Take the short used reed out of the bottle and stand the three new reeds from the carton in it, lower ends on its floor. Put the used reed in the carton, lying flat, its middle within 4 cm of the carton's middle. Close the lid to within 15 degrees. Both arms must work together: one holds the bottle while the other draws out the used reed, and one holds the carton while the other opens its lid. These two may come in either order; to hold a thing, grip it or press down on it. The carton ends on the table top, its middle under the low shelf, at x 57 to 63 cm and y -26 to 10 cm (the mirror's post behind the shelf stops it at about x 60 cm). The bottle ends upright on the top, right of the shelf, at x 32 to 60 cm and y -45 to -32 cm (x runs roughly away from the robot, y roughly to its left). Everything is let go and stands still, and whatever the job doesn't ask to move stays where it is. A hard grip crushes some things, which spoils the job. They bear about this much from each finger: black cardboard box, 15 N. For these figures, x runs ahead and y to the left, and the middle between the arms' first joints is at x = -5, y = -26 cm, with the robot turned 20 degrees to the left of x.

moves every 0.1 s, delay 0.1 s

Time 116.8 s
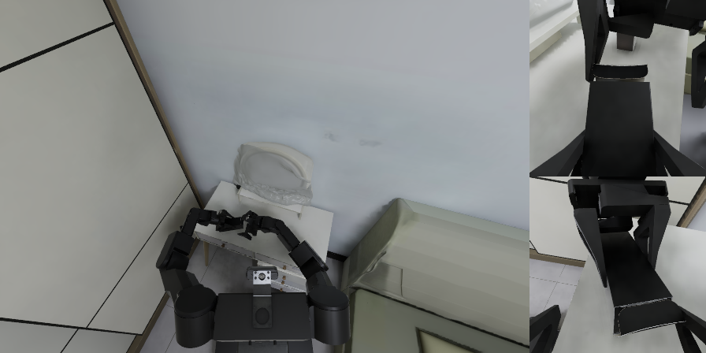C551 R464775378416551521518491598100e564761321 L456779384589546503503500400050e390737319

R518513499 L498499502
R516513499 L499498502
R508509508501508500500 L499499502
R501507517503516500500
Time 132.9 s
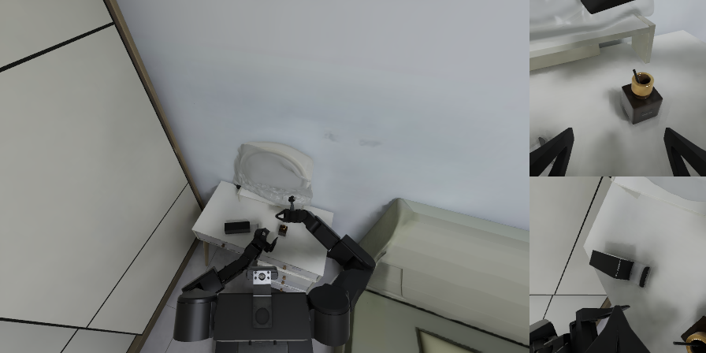C551 R513762386418550527557577531000e606736317 L508783371555538575579506439081e414769299

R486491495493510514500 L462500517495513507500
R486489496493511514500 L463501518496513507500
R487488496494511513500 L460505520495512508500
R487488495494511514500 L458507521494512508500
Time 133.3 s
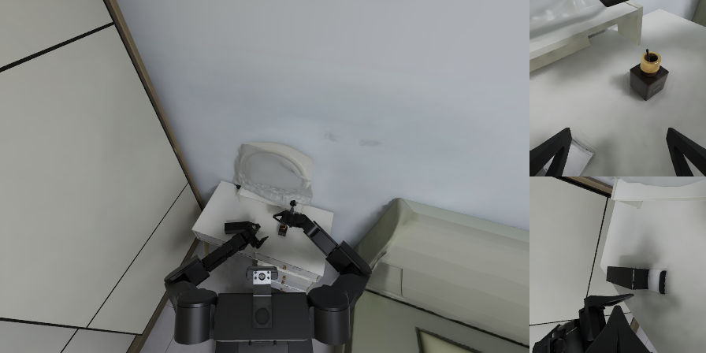C551 R509762386416540538546588511000e604744313 L496781373568547556560508420085e397756306

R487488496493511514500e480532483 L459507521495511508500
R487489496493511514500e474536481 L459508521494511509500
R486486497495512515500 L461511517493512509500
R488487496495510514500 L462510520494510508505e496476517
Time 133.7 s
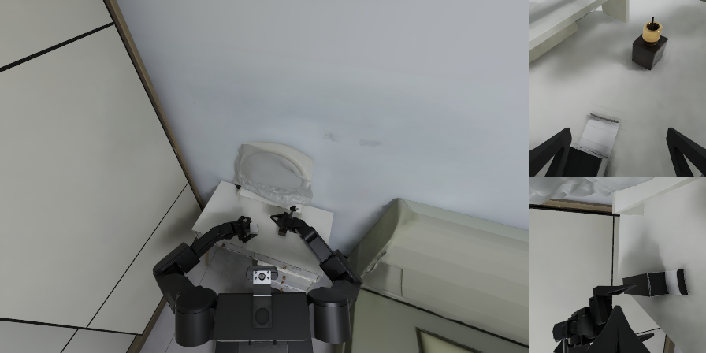C551 R506762385419531549531595492000e597756306 L483781378574557535538508408085e388741313

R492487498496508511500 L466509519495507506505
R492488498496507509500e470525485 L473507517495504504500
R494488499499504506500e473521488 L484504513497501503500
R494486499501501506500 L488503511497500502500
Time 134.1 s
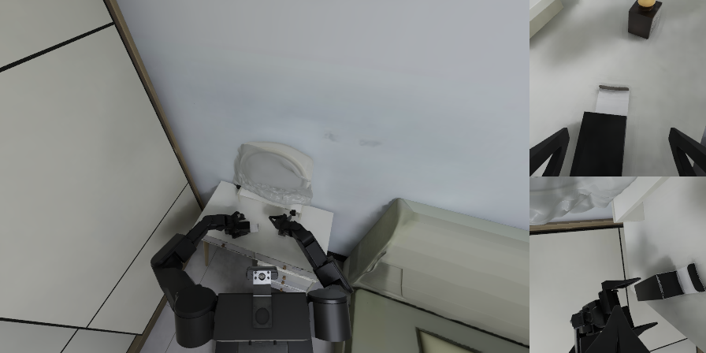C551 R503762385423526559516596479000e588765300 L471784382573566518520505402090e388733319

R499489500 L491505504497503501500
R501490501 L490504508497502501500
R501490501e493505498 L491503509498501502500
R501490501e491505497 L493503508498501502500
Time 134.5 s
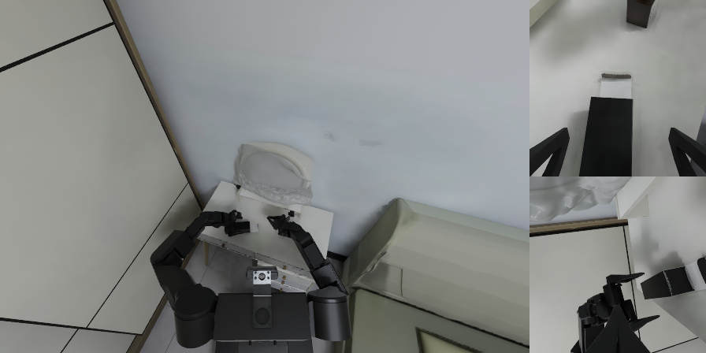C551 R502761384423525558515597479000e584768298 L466784383572568513514503401090e388730321

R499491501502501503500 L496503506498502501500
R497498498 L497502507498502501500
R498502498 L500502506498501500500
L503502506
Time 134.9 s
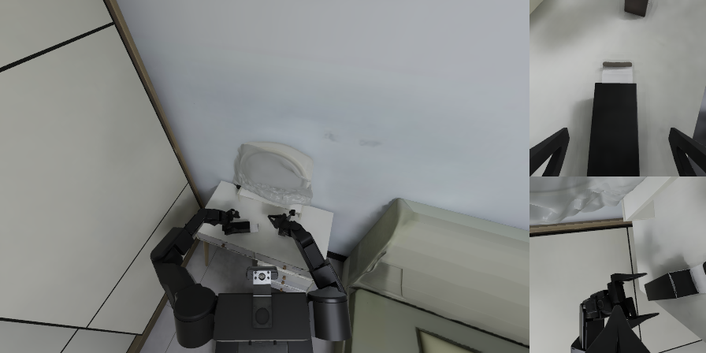C551 R502759384423522559513597480000e583769297 L462784384570570508510502401090e388727323

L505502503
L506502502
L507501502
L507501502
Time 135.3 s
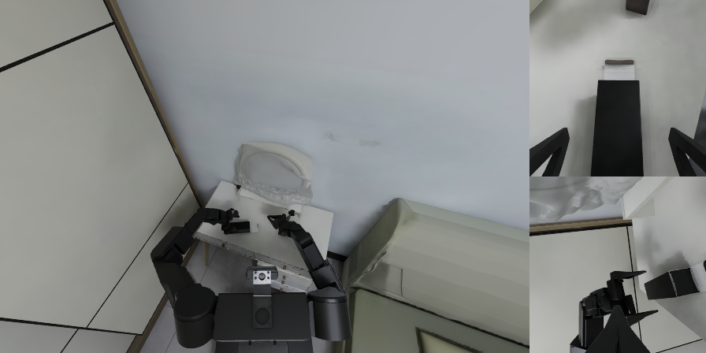C551 R502759384422522559513597480000e582769297 L461785385570571508510502400090e389727324

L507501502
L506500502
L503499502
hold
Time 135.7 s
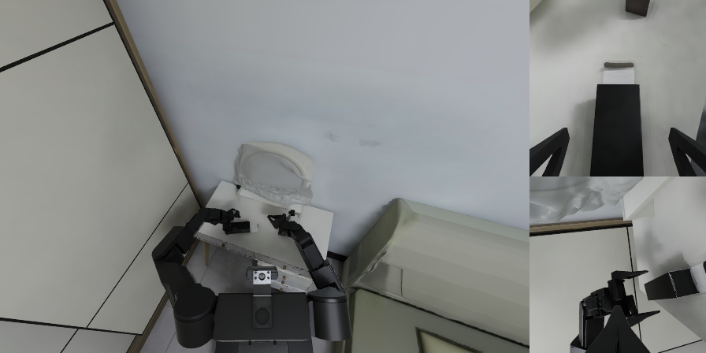C551 R502759384423522559513597481000e582769297 L463785385571570508510501400090e389727324

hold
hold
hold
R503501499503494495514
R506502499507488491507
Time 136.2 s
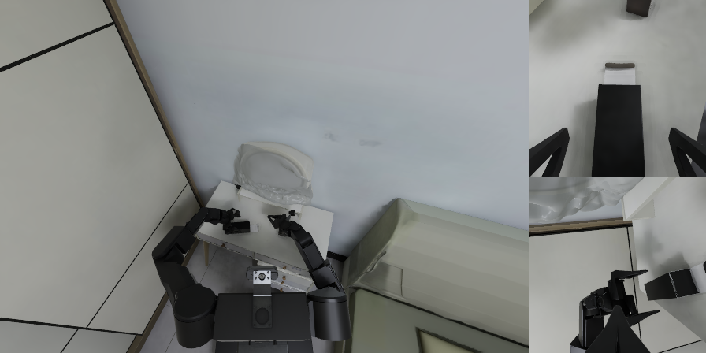C551 R502758384422522558513597482001e583769298 L463785386571570508510501401090e390727325

R512505503508486487506
R516505509508487486500
R514503509509488487500
R513507506508488487500
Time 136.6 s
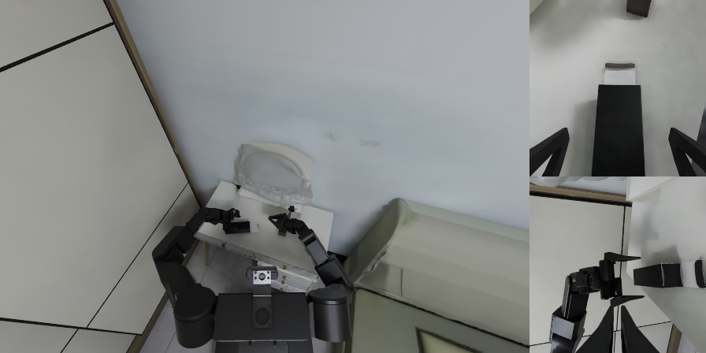C551 R503758382414525545526596496006e591763301 L463785386571570508510501401090e390727325

R513508506507488487506
R514506508507488487506
R515504509508488488507
R516505509508488488500
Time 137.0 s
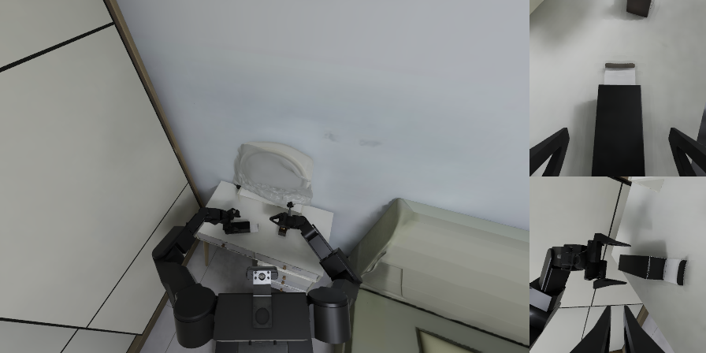C551 R505760380410534528540590517012e597754308 L463785386571570508510501401090e390727324

R516507508508489487506 L515499496502493498500
R516506509508489487500e507482513 L529498492503485496500
R513503508504494492500e504489509 L526500477501495495500
R512502510504495493500 L524502475502494495500
